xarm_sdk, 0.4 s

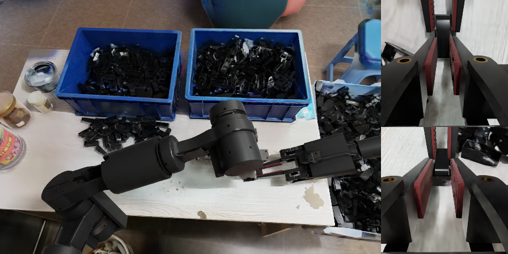R 463 54 23, -10 86 -50, 99 12 0, 18. L 459 90 31, 3 -25 -97, -99 -12 0, 13. Camera 244 209 754, 43 6 -90, 5 -100 -5
right.set_servo_cartesian([463.5, 53.6, 23.0, -179.8, -59.9, 96.7])
right.set_gripper_position(182)
left.set_servo_cartesian([459.0, 90.5, 30.5, 179.9, -14.5, -83.1])
left.set_gripper_position(126)

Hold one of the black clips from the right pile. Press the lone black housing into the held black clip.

right.set_servo_cartesian([463.6, 53.5, 22.9, -179.7, -59.8, 96.5])
right.set_gripper_position(0)
left.set_servo_cartesian([459.2, 90.3, 29.1, 179.9, -14.5, -83.1])
left.set_gripper_position(281)
